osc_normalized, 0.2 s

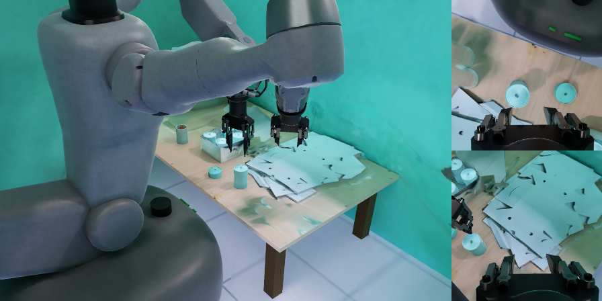R 394 -187 193, 35 36 -87, 71 -70 0, 46. L 350 -26 113, 2 1 -100, -38 92 1, 46. Camera -324 -901 755, 51 70 -50, 81 -59 -1

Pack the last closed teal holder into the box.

[0.000, 0.000, 0.000, 0.000, 0.000, 0.000, 0.06, -0.005, -0.034, -0.018, -0.001, 0.003, -0.018, 0.07]
